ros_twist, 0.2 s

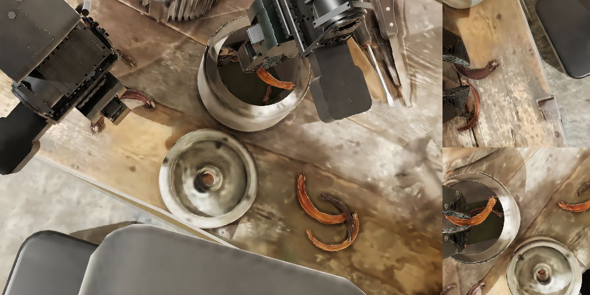R 420 -38 117, 0 1 -100, -60 80 0, 10. L 322 148 42, 17 -7 -98, 42 91 1, 29. Camera 121 56 840, 23 -11 -97, 29 -94 17

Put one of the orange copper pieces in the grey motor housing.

right_twist: {linear: {x: 0.000, y: 0.000, z: 0.000}, angular: {x: 0.00, y: 0.00, z: 0.00}}
right_gripper: {position: 0.000}
left_twist: {linear: {x: -0.010, y: 0.001, z: -0.008}, angular: {x: 0.00, y: 0.02, z: 0.00}}
left_gripper: {position: 0.030}
